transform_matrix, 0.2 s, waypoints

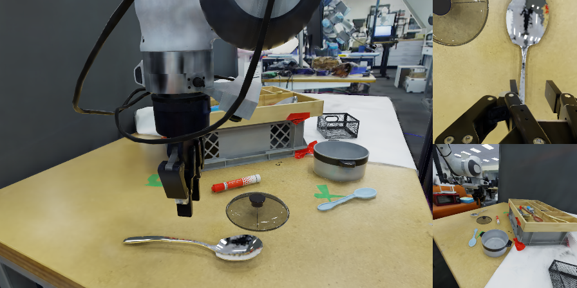R 576 340 89, 0 0 -100, -48 88 0, 38. Camera 311 581 312, 61 -71 -35, -77 -64 -4
matrix: -0.878 -0.478 0.002 0.576 -0.478 0.878 -0.001 0.340 -0.001 -0.002 -1.000 0.089; gripper: 0.038

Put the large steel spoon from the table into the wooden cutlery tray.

matrix: -0.882 -0.472 -0.003 0.574 -0.472 0.882 -0.001 0.338 0.004 0.001 -1.000 0.057
